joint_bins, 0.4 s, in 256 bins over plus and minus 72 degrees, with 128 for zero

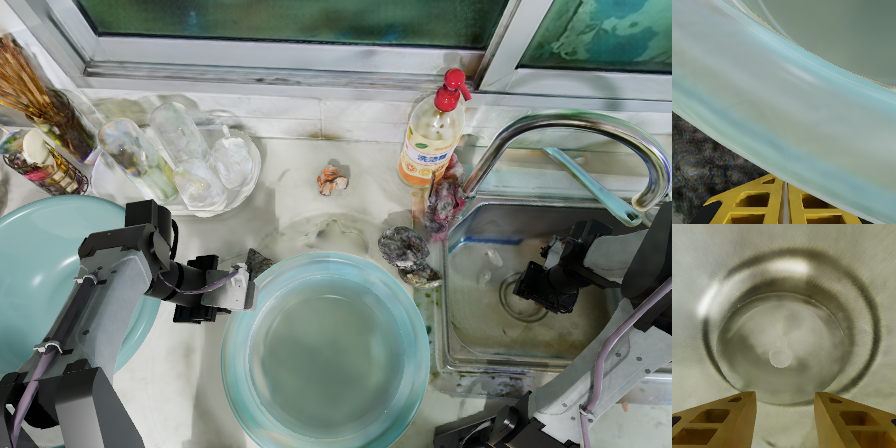R joints -49 130 54 -15 1 -4, 203 -457 -141, -1 1 -100, -70 -71 0, 28. L joints -7 116 80 -61 30 108, 329 114 40, -17 -47 -86, -93 37 -1, 0. Camera 140 0 754, 35 -12 -93, -29 -96 1

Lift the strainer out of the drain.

128 128 128 128 128 128 77 124 139 145 124 131 124 0
